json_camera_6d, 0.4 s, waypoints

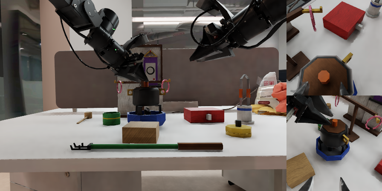R 130 -90 422, -63 41 66, 71 -4 70, 29. L -7 -51 547, 66 55 51, 60 2 -80, 36. Camera 118, -2 -100 -3
{"right": {"position": [0.130, -0.090, 0.422], "rotation": [-0.311, -0.911, 0.271, 0.713, -0.035, 0.701], "gripper": 0.029}, "left": {"position": [-0.007, -0.051, 0.547], "rotation": [0.454, -0.833, 0.316, 0.599, 0.023, -0.801], "gripper": 0.036}}

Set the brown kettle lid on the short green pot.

{"right": {"position": [0.130, -0.090, 0.422], "rotation": [-0.311, -0.911, 0.272, 0.714, -0.034, 0.700], "gripper": 0.028}, "left": {"position": [0.002, -0.044, 0.556], "rotation": [0.446, -0.836, 0.318, 0.604, 0.019, -0.797], "gripper": 0.035}}
